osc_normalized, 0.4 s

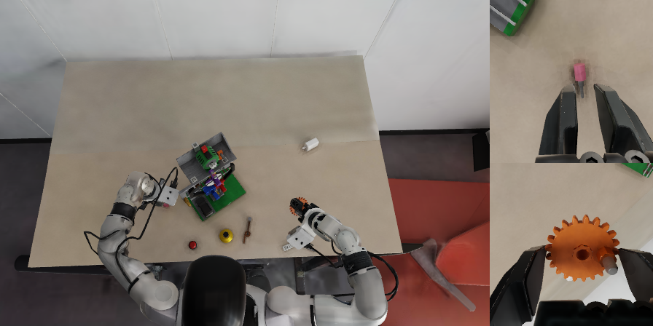R 278 -200 160, 52 25 -81, 41 76 50, 58. L 308 231 48, -4 -18 -98, -96 26 0, 15. Camera 26 -43 1092, 38 1 -92, 4 -100 1

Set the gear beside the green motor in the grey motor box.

[0.130, 0.316, 0.224, 0.139, -0.406, 0.139, 0.58, 0.000, 0.000, 0.000, 0.000, 0.000, 0.000, 0.60]
